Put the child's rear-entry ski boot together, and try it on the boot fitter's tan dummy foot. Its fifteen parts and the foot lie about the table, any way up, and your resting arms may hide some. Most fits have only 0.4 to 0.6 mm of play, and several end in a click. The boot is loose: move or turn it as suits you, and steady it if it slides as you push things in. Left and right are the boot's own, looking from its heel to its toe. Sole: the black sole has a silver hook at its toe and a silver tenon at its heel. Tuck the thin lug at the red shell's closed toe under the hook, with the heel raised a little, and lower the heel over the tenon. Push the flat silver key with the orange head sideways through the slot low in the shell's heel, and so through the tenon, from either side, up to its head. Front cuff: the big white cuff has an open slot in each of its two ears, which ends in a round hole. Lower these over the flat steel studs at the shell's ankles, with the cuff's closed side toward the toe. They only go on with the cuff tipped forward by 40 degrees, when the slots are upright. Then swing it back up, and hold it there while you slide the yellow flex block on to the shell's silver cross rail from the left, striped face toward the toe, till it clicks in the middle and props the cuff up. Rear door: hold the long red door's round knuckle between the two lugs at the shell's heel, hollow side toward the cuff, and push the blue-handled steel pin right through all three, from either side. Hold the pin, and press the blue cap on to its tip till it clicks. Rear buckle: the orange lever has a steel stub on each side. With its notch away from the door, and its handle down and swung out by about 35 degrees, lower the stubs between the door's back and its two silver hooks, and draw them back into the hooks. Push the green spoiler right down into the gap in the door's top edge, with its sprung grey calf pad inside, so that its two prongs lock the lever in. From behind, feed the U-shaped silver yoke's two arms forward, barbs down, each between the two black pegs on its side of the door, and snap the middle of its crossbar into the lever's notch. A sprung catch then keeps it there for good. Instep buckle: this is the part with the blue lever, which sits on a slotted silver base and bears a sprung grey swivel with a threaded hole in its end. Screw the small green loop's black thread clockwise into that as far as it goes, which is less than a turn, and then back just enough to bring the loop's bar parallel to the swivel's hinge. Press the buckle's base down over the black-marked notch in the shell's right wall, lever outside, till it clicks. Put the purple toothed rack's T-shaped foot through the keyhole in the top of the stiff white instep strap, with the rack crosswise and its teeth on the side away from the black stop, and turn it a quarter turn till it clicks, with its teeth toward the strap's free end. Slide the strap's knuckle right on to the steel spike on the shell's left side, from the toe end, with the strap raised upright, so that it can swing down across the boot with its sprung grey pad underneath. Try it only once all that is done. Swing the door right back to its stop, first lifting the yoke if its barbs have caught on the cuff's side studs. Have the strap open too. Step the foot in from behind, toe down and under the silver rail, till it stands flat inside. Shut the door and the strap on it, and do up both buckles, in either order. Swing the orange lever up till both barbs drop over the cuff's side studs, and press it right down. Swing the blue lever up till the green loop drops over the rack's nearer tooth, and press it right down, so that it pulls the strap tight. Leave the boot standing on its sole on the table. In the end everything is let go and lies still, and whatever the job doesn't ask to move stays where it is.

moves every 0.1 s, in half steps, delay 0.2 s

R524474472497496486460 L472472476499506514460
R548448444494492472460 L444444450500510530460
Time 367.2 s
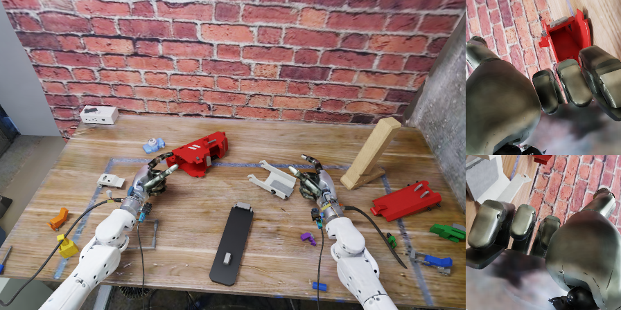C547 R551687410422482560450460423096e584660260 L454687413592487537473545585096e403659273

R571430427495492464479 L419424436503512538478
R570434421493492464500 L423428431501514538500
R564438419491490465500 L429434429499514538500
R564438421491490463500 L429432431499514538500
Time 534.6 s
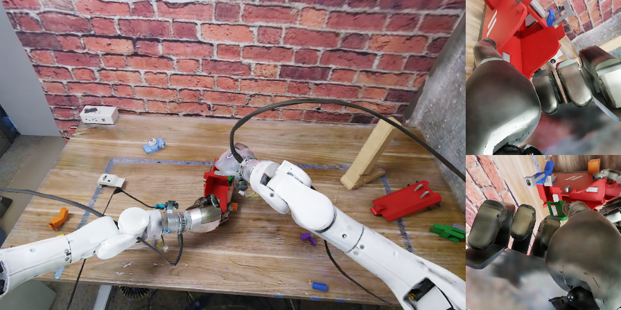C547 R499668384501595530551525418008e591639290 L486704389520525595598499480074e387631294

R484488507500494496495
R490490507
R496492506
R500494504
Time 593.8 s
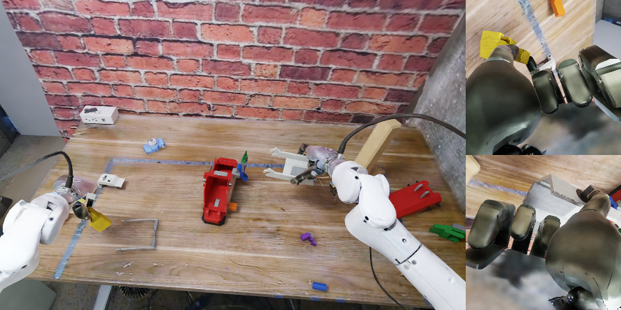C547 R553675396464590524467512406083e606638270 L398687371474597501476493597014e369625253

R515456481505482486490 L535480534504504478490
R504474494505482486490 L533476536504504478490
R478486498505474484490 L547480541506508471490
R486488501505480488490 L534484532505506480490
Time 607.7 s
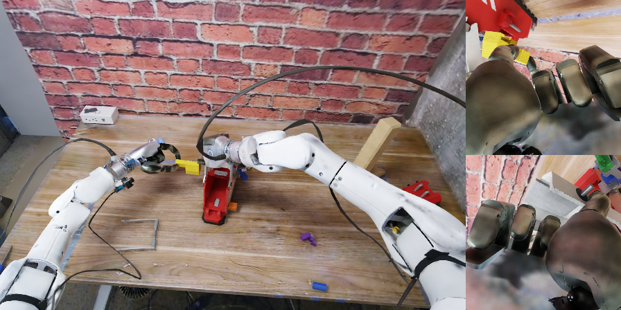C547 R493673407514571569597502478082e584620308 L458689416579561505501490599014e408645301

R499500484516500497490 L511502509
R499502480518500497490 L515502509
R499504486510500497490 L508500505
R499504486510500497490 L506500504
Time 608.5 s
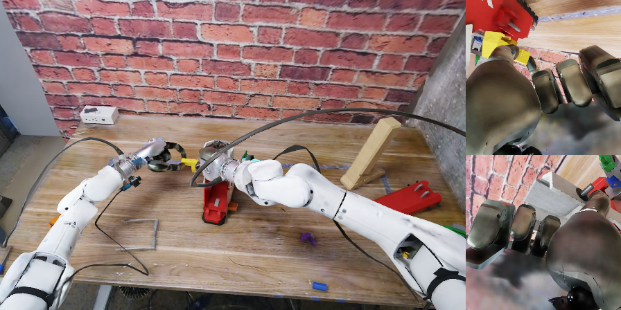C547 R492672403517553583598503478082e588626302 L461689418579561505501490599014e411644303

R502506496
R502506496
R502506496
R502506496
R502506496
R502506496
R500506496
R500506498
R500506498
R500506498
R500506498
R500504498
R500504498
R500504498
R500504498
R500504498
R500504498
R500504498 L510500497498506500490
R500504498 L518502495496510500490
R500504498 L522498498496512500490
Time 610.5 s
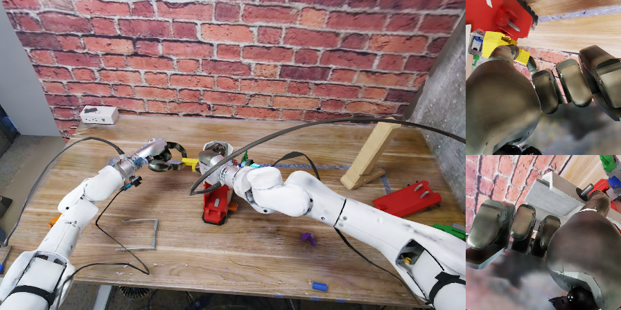C547 R492672403517553583597503478082e589627301 L462690418579561504503490599014e412642305

R500504498 L512494503498506500490e523466536
R500504498 L508492505
R500504498 L510496503
R500504498 L516500499
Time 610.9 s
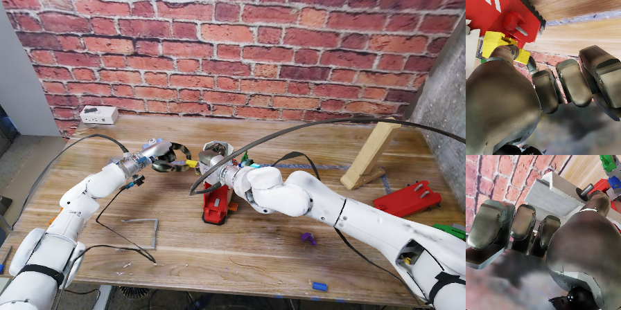C547 R492672403517553583597503478082e589627301 L465690417579562499507492599014e416637312

R500504498 L518502497
R500504498 L514502495
R500504498 L506504494
R500504498 L497506492e500502500
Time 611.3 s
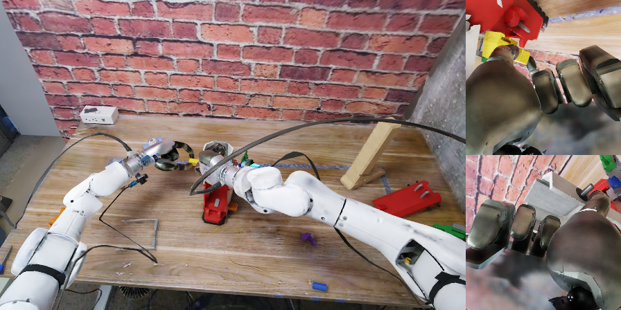C547 R492672403517553583597503478082e589627301 L468689418579561499508492599014e416638311

R500504498 L494508496e509486513
R500504498 L496502500e509484517
R500504498 Le509484515
R500504498 Le509484515
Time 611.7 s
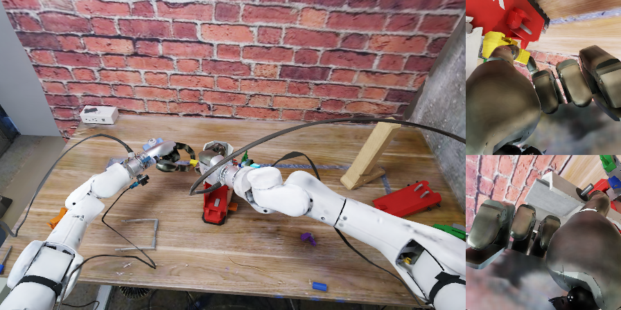C547 R492672403517553583597503478082e589627301 L468690417579561499508492599014e415641308

R500504498 Le509484515
R500504498 L496500500e509484515
R500504498 L496500500e509484515
R500504498 Le509484517
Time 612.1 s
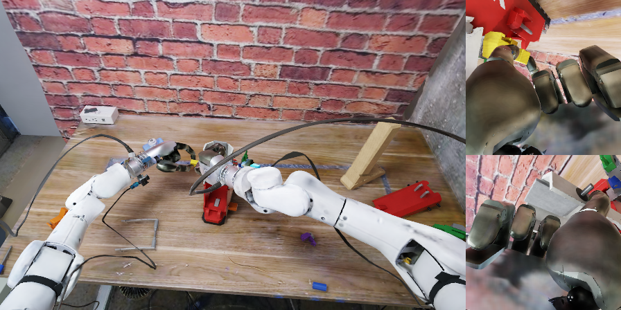C547 R492672403517553583597503478082e589627301 L468689417579561499508491599014e415641308

R500504498 L498504498e509484517
R500504498 L498504498e509484517
R500504498 L496504498e509484517
R500504498 L494502500e509482517
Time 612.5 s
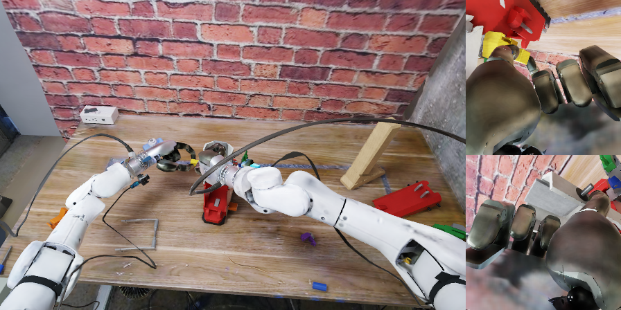C547 R492672403517553583597503478082e589627301 L469690417579561499508492599014e415641307

R500504498 L494502500e509482517
R500504498 L494502500e509484517
R500504498 L496500500e509484517
R500504498 L496500500e509484517
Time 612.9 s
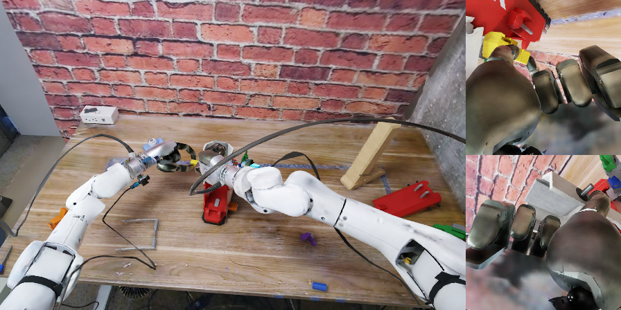C547 R492672403517553583597503478082e589627301 L468690417579561499508492599014e415641307

R500504498 Le509484517
R500504498 L494504498e509482519
R500504498 L496504500e511482519
R500504498 L496504500e511482519
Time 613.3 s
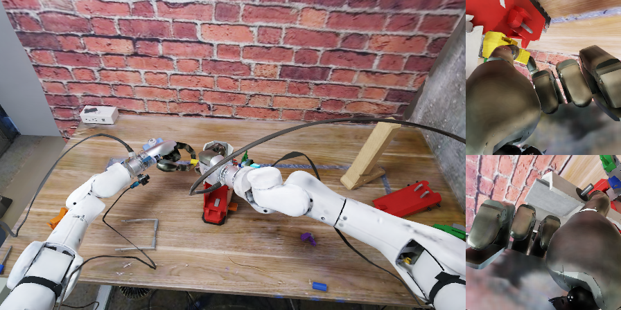C547 R492672403517553583597503478082e589627301 L468690417579561499508492599014e415641307

R500504498 Le509482517
R500504498 Le509484515
R500504498 L496502500e509484515
R500504498 L494500500e507484516
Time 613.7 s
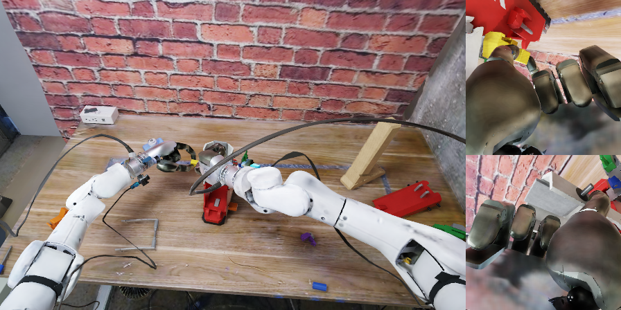C547 R492672403517553583597503478082e589627301 L469690417579561499508492599014e415641307

R500504498 Le509484515
R500504498 L498504498e509484517
R500504498 L496506498e509484517
R500504498 L496504498e509484517
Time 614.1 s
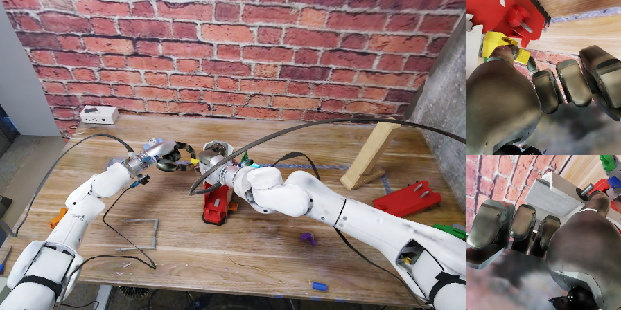C547 R492672403517553583597503478082e589627301 L468689417579561499508491599014e415641307

R500504498 Le509484517
R500504498 L496500500e509484517
R500504498 L496502500e509484517
R500504498 L496502500e509484517
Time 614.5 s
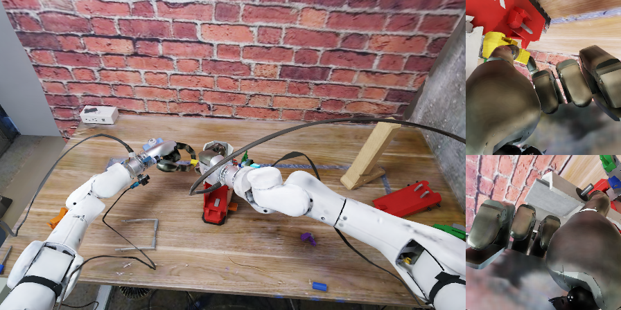C547 R492672403517553583597503478082e589627301 L468690417579561499508491599014e415641307

R500504498 L496502500e509484517
R500504498 L498500500e509484517
R500504498 Le509484515
R500504498 Le509484515
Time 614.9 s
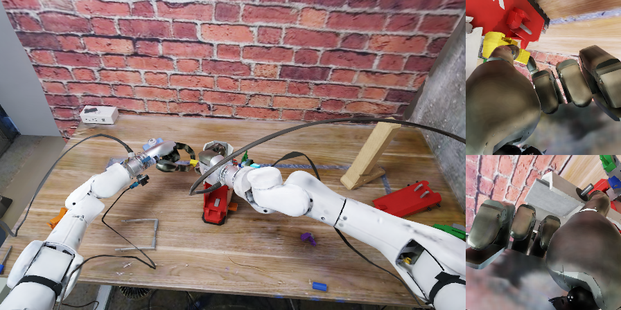C547 R492672403517553583597503478082e589627301 L468690417579561499508492599014e415641308

R500504498 L496504498e509484517
R500504498 L496502500e509484517
R500504498 L496502500e509484517
R500504498 L496502498
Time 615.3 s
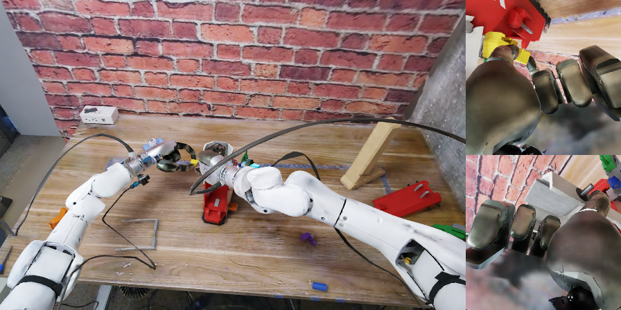C547 R492672403517553583597503478082e589627301 L469690417579561499508492599014e415641307

R500504498 L494504498
R500504498 L500504496e500504496
R500504498 L506504498
R500504498 L506502498
R500504498 L508504495
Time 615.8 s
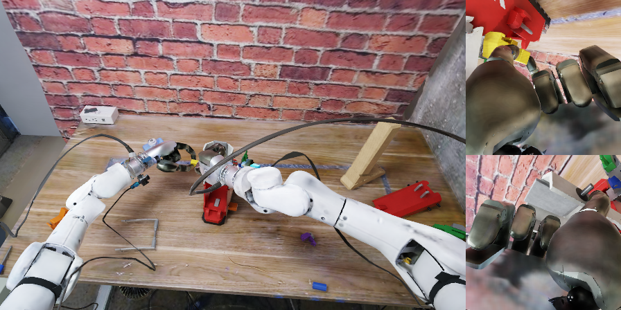C547 R492672403517553583597503478082e589627301 L469689417579561499508491599014e414642306

R500504498 L512502495
R500504498 L510502495
R500504498 L504502496
R500504498
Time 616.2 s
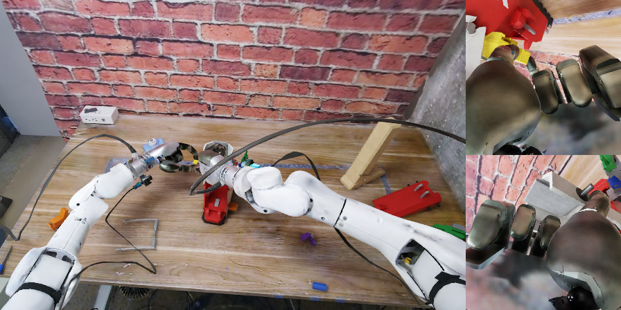C547 R492672403517553583597503478082e589627301 L471690416579562499508491599014e414644305

R500504498 L498502498
R500504498 L496502500
R500504498 L496502500
R500504498 L496502500
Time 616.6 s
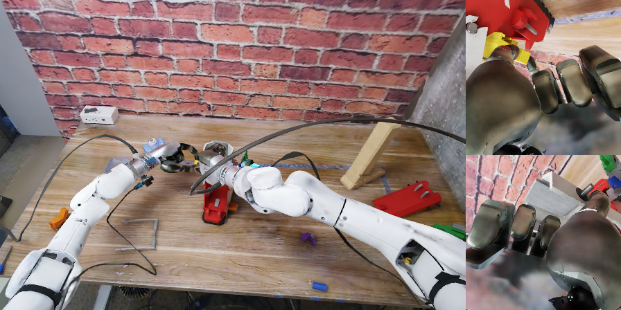C547 R492672403517553583597503478082e589627301 L472690416579561499508492599014e414644304

R500504498 L498502500
R500504498
R500504498
R500504498
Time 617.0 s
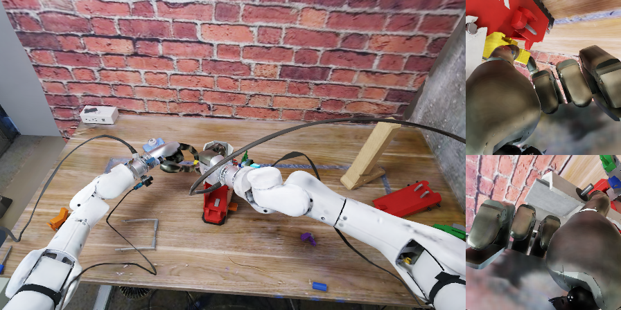C547 R492672403517553583597503478082e589627301 L471690416579561499508492599014e414645304

R500504498
R500504498
R500504498
R500504498 L508502497
R500504498 L518502495500502500490
R500504498 L524502494e506506498
R500504498 L526502494
R500504498 L520502495
R500504498 L518502493
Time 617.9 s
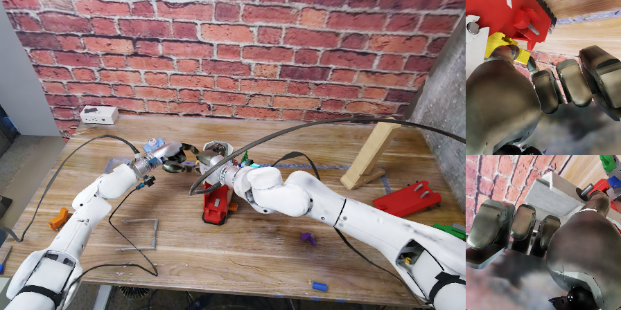C547 R492672403517553583597503478082e589627301 L474690416579561499508492599014e414645303

R500504498 L520502493
R500504498 L518502493
R500504498 L520502493
R500504498 L522502492
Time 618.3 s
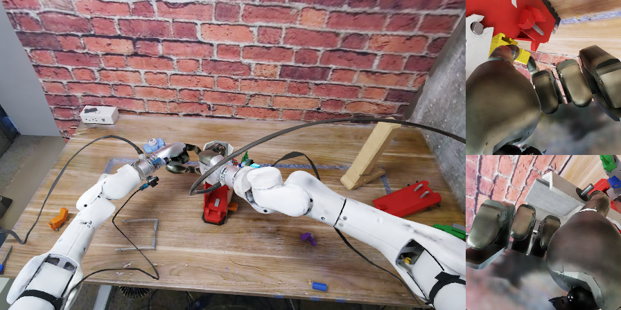C547 R492672403517553583597503478082e589627301 L476690415579561499508492599014e414647302

R500504498 L520502493
R500504498 L516502493
R498504498 L516502495
R498504498 L514502495
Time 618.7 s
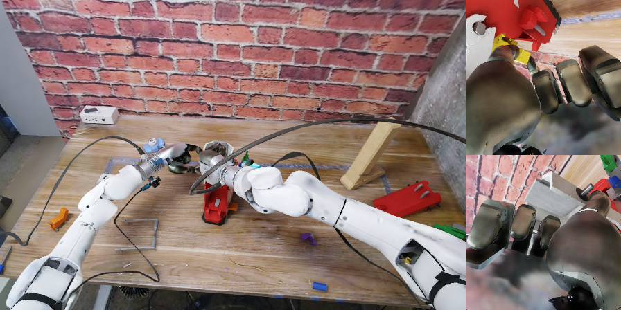C547 R492672403518553583597503478082e589627301 L477690415579561499507492599014e414648301

R498504498 L514500495
R498504496 L510500495
R498504498 L508500495
R498504498 L506500496
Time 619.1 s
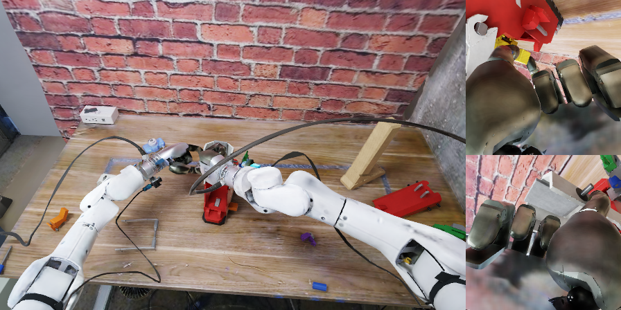C547 R492672403518553583597503478082e589627301 L478690415579561499508492599014e415648301

R498504496 L506500496
R498504496 L506500496
R498504498 L506500496
R498504498 L506500496
R498504496 L506500496
R498504496 L506500496
R498504498 L504500498
R498504498 L504500498
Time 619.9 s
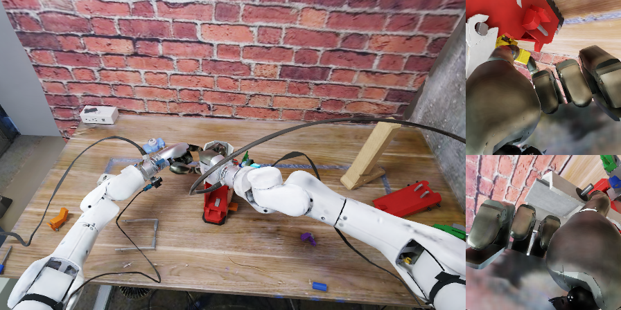C547 R492672403518553583597503478082e589627301 L479690415579561499508492599014e415648301

R498504496 L504500498
R498504496
R498504498
R498504498
R498504496
R498504496
R498504498
R498504498 L506500498
R498504496 L510502497500504500490
R498504496 L510500497
R498504496 L508500497
R498504496 L506500498
R498502496 L506500498
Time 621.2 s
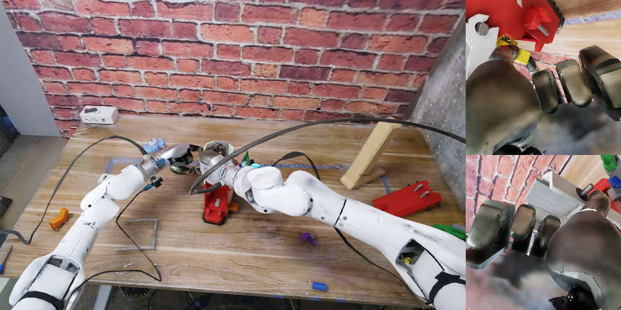C547 R492672403518553583597502478082e589627301 L479690414579561498509492599014e415647302

R498504496 L506502498
R498504496 L506502498
R498504496 L504500498
R498504496 L504500498
R498502496
R498502496
R498504496
R496504496
R496502496
R496502496 L504500500
R496504496 L504500498
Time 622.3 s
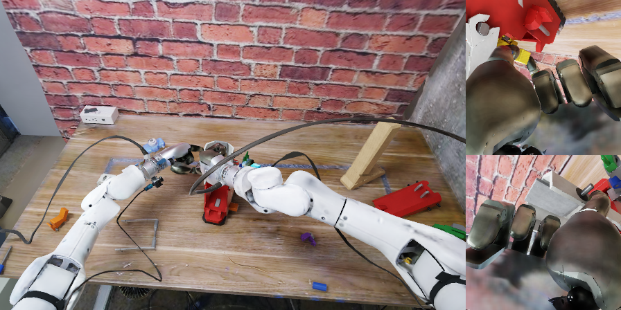C547 R492672403518553583597502478082e589627301 L480690414579561498510492599014e415647302

R496504496 L504500498
R496502496
R496502496
R496504496
R496502496
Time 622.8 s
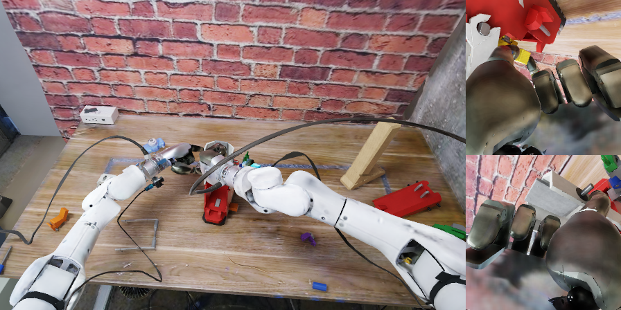C547 R492672403518553583597502477082e589627301 L480690414579561498510492599014e415648301

R496502496
R496502496
R496502496
R496502496
R496502496
R496502496
R496502496
R496502496
R498502502494500502490
R502502506490500503490
R500502506494498502514 L500500502500500500514
R500502504498498500513 L498500502500498500511
R498502500500500500513 L498500502500498500509
R498494502 L492502505
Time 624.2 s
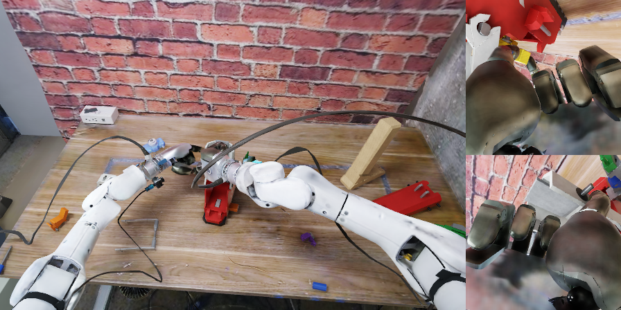C547 R493673403517557580598502478088e589626302 L482690413579561497511491599019e415648301

R496486506 L488502507
R496484506 L489502509
R496484506 L488502507
R494484506502500504505 L486498507500498500515
R494484504502500504505 L482496507500498500515
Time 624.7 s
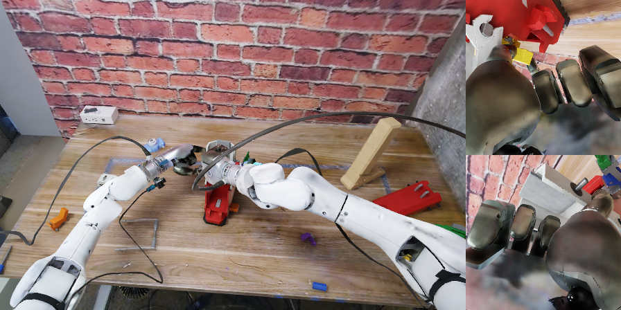C547 R493674402517558580598501478090e589626301 L482690413579561497511491599023e416648301

R496484506 L483496509500496500508
R497482508 L485496511
R497482508 L485496511
R497482508 L485496511
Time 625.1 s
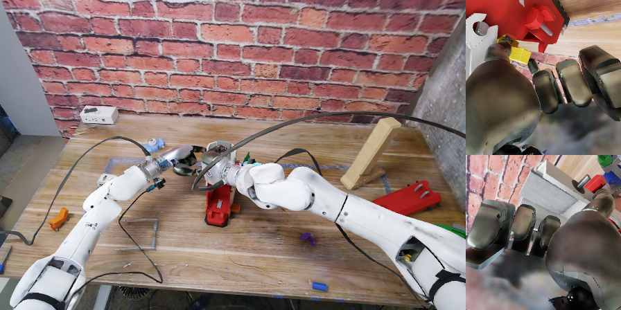C547 R493675402517558580598501478093e589626301 L482690412579561496511492599033e415648301

R497482508 L485496511
R497482508 L485496511
R496486506 L485496511
R498490504 L485496511
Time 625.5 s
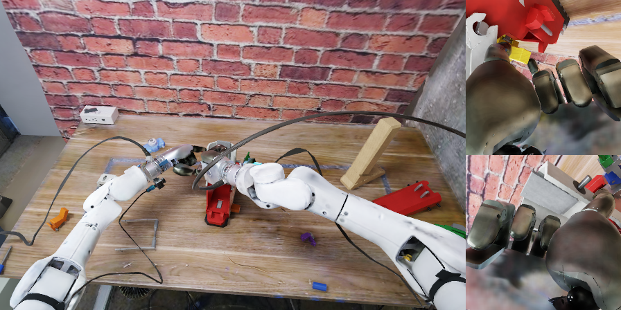C547 R493673403517558580597502478093e589626301 L482690413579561496511492599033e415648301

R498494502 L487498509
R498496500 L490498507
L490498507
L490498507
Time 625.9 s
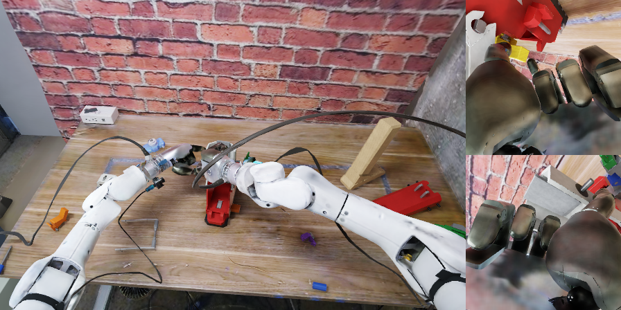C547 R493673403517557580597503478093e589626302 L481690413579561497510491599033e415648301

L492500505
L492500505
L492498505
L492498505
L490500505
L490502505
L492502505
L492500505
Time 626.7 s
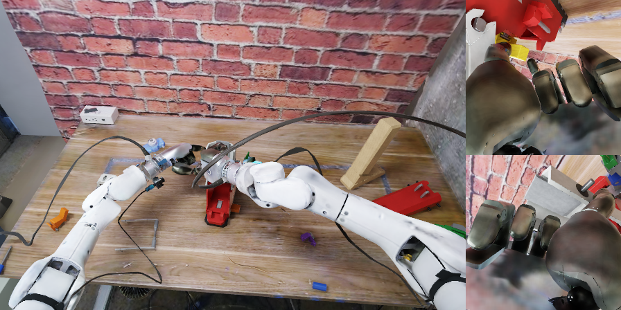C547 R493673403517557580597503478093e589626302 L481690413579561497510491599033e415648301

L494498504
L494498504
L492498505
L492500505
L492500505
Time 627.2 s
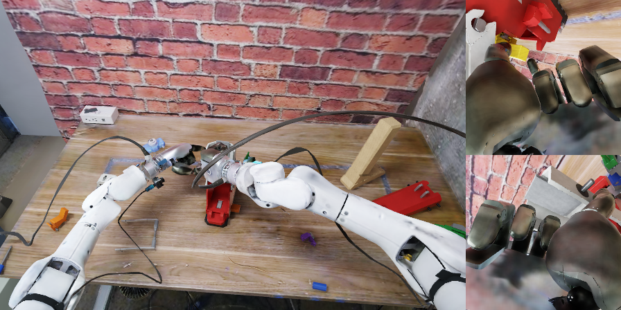C547 R493673403517557580597503478093e589626301 L481689413579561497510491599033e414648300

R502486474500502500500 L468488504500498504500
R504472448500504500500 L442474504501498508500
R503468430498504500500 L424464506501498510500
R505486454 L448476506500498506500
R515498453496506502460 L464492505503498514521
